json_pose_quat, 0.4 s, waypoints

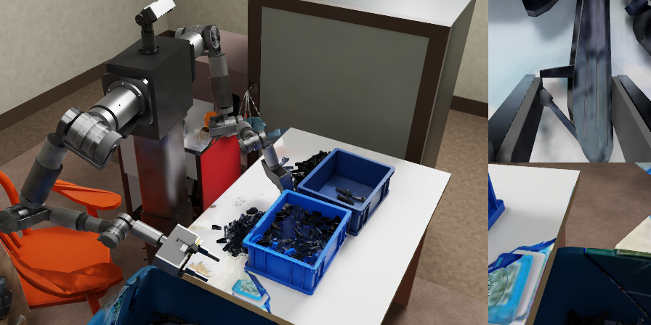R 380 -422 154, 94 -1 -33, -1 -100 0, 80. L 446 169 17, 26 18 -95, 72 -69 7, 28. Camera 874 -1473 1332, -28 78 -56, 94 34 0
{"right": {"position": [0.380, -0.422, 0.154], "rotation": [0.004, 0.816, -0.002, 0.578], "gripper": 0.080}, "left": {"position": [0.446, 0.169, 0.017], "rotation": [0.031, -0.906, -0.391, -0.157], "gripper": 0.028}}

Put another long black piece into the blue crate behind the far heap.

{"right": {"position": [0.381, -0.422, 0.156]}, "left": {"position": [0.432, 0.163, 0.134], "rotation": [0.030, -0.909, -0.386, -0.155], "gripper": 0.000}}
